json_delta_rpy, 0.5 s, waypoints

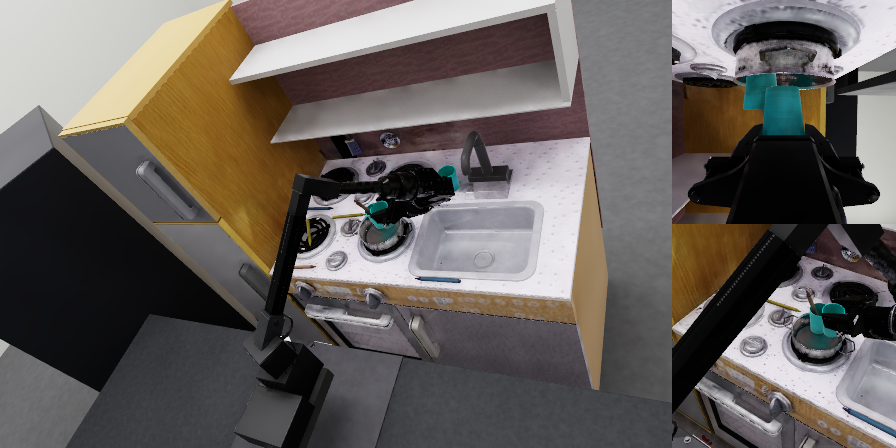R 366 -24 93, -2 95 -32, -100 -2 -1, 38. Camera -199 -510 749, 52 57 -64, 36 -82 -44

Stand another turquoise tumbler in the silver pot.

{"arm": {"position": {"x": 0.7, "y": -0.5, "z": -22.4}, "rotation": {"roll": -0.9, "pitch": 0.7, "yaw": -0.3}, "grip": 0.58}}
